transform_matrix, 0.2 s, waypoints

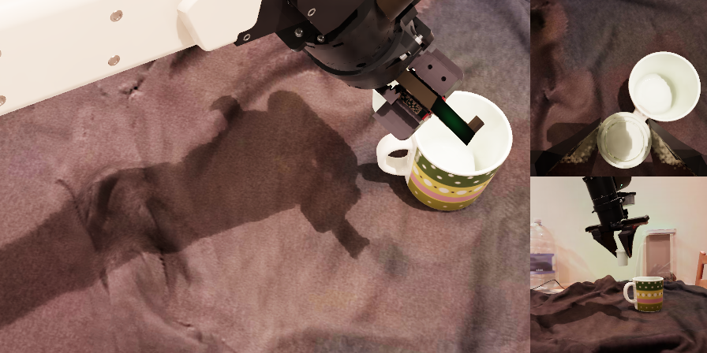R 410 -336 145, 38 -29 -88, -60 -80 0, 34. Camera 62 -317 630, 45 11 -88, 23 -97 0
matrix: 0.704 -0.598 0.383 0.410 -0.525 -0.802 -0.286 -0.336 0.478 0.001 -0.878 0.145; gripper: 0.034

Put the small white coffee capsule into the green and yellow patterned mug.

matrix: 0.681 -0.637 0.360 0.410 -0.563 -0.771 -0.297 -0.356 0.467 -0.001 -0.884 0.140; gripper: 0.000
